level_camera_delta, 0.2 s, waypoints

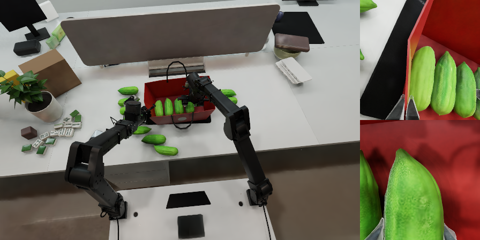R 38 878 610, -25 95 19, 97 24 10, 51. L -184 809 527, 17 65 74, 80 -53 27, 3. Camera 918, -2 86 50, 100 2 0

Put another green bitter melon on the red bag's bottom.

R495501504501499502459 L500500500500500500497
